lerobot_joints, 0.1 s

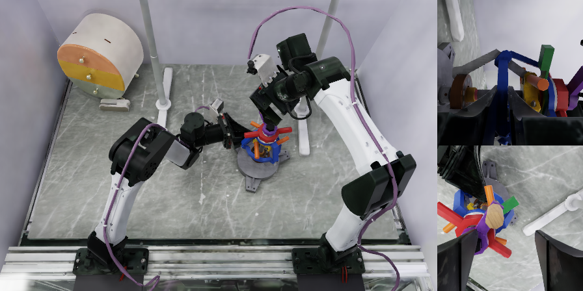R joints 24 100 109 -69 -8 -28, 356 -140 254, 40 33 -86, 78 -62 13, 73. L joints -34 130 61 69 41 -90, 352 -95 124, 27 -96 3, -1 2 100, 12. Camera -175 42 954, 51 -4 -86, -1 -100 4
{"right_j1.pos": 23.7, "right_j2.pos": 99.7, "right_j3.pos": 108.9, "right_j4.pos": -69.0, "right_j5.pos": -7.8, "right_j6.pos": -27.6, "right_grip.pos": 81, "left_j1.pos": -33.6, "left_j2.pos": 129.6, "left_j3.pos": 61.4, "left_j4.pos": 69.4, "left_j5.pos": 40.7, "left_j6.pos": -89.9, "left_grip.pos": 14}

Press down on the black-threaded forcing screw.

{"right_j1.pos": 23.9, "right_j2.pos": 101.8, "right_j3.pos": 114.9, "right_j4.pos": -73.3, "right_j5.pos": -8.4, "right_j6.pos": -27.3, "right_grip.pos": 81, "left_j1.pos": -33.5, "left_j2.pos": 129.8, "left_j3.pos": 61.2, "left_j4.pos": 69.7, "left_j5.pos": 40.8, "left_j6.pos": -89.5, "left_grip.pos": 0}
